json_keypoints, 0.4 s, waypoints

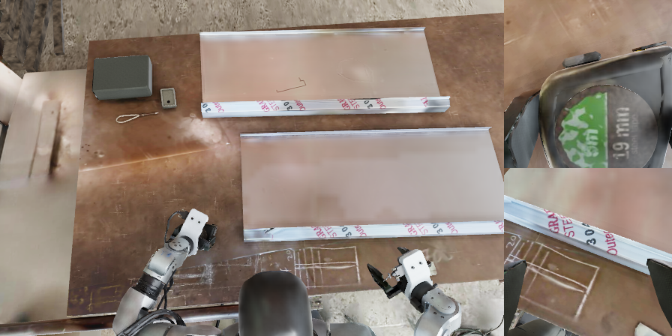R 172 -273 198, 72 36 -59, 41 -91 -6, 82. L 293 176 33, 49 -30 -82, -50 -86 2, 73. Camera 36 50 1126, 38 -2 -93, -4 -100 0
{"right": {"points": [84.8, -316.0, 269.1, 150.9, -226.3, 201.3, 192.1, -319.2, 195.1]}, "left": {"points": [233.3, 212.2, 131.0, 269.2, 135.9, 33.8, 315.9, 216.2, 32.4]}}

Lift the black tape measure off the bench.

{"right": {"points": [84.3, -316.2, 269.0, 150.5, -227.0, 200.7, 191.3, -320.0, 194.7]}, "left": {"points": [237.9, 158.6, 139.9, 301.2, 131.0, 38.3, 301.4, 182.5, 37.6]}}
